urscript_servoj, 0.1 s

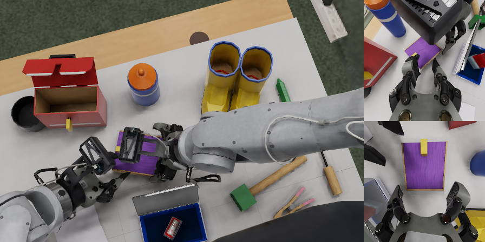R joints -5 -75 -36 -80 -4 7 20, 404 38 28, 21 46 -86, 91 -42 0, 115. L joints 74 -51 -55 -89 65 -39 -14, 388 122 75, 32 -75 -59, -92 -39 0, 30. Camera 193 38 1048, 26 -7 -96, -28 -96 0
servoj([-0.0919, -1.3103, -0.6290, -1.3977, -0.0620, 0.1287, 0.3552]) # right
rq_move(12) # right
servoj([1.2866, -0.8819, -0.9610, -1.5560, 1.1429, -0.6879, -0.2387]) # left
rq_move(191) # left

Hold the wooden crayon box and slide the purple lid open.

servoj([-0.1266, -1.3468, -0.6303, -1.3344, -0.0658, 0.1106, 0.3453]) # right
